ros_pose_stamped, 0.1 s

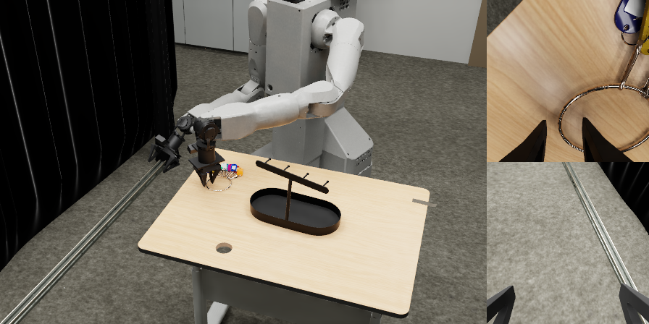R 607 -280 -215, 79 -6 -61, 3 -99 14, 89. L 786 209 21, -1 0 -100, -96 29 1, 30. Base. Camera 1952 1428 1197, -62 -56 -55, -67 74 0
right_pose: {position: {x: 0.6065, y: -0.2805, z: -0.2151}, orientation: {x: 0.895, y: 0.043, z: 0.441, w: 0.056}}
right_gripper: {position: 0.0894}
left_pose: {position: {x: 0.7855, y: 0.2093, z: 0.0213}, orientation: {x: 0.598, y: -0.802, z: -0.003, w: 0.003}}
left_gripper: {position: 0.0297}
base: {forward: 0.0000, left: 0.0000, turn_left: 0.000}

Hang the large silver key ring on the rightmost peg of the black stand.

right_pose: {position: {x: 0.6065, y: -0.2806, z: -0.2150}, orientation: {x: 0.895, y: 0.042, z: 0.441, w: 0.057}}
left_pose: {position: {x: 0.7875, y: 0.2107, z: 0.0218}, orientation: {x: 0.598, y: -0.801, z: -0.001, w: 0.002}}
left_gripper: {position: 0.0306}
